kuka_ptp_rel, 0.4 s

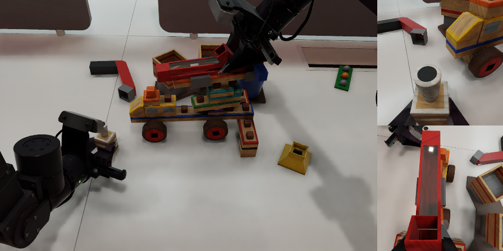R joints 21 133 141 -87 -37 -75, 408 -38 179, -11 62 -78, 99 17 -1, 24. L joints -14 104 10 76 6 4, 336 197 28, 88 -33 -35, -36 -93 0, 31. Camera -74 40 533, 68 -2 -74, 0 -100 2

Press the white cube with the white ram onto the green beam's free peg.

R: PTP_REL {A1 -0.09, A2 -0.15, A3 -0.15, A4 0.11, A5 0.00, A6 0.08}
R: GRIP(0.0)
L: PTP_REL {A1 -1.15, A2 -5.28, A3 -0.72, A4 -4.66, A5 -1.17, A6 -0.35}
L: GRIP(0.0)
